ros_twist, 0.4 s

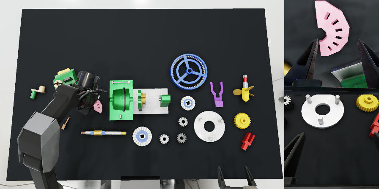R 142 -335 120, 90 -1 -44, -1 -100 0, 94. L 403 220 36, 3 1 -100, 88 -48 2, 54. Camera 325 3 853, 14 0 -99, 0 -100 0

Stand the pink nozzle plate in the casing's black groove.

right_twist: {linear: {x: 0.000, y: 0.000, z: 0.000}, angular: {x: 0.00, y: 0.00, z: 0.00}}
right_gripper: {position: 0.094}
left_twist: {linear: {x: 0.002, y: -0.002, z: -0.011}, angular: {x: 0.00, y: 0.04, z: 0.05}}
left_gripper: {position: 0.053}
